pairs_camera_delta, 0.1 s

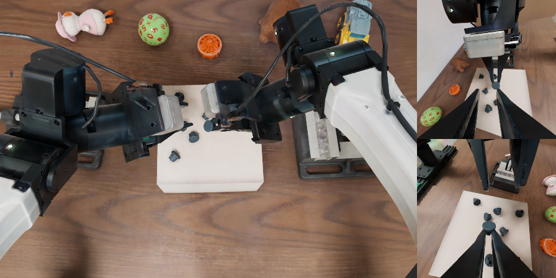R 16 -23 582, -74 27 62, -18 -96 21, 10. L -39 -34 532, 84 -16 52, 23 97 -7, 27. Camera 712, -1 -27 -96

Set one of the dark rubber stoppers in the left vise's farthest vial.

R: position x=-7 y=-11 z=-16 rotation rx=+3.8 ry=-6.4 rz=-1.5 grip=-5 | L: position x=+4 y=+7 z=+15 rotation rx=-3.0 ry=+0.0 rz=+0.0 grip=+1
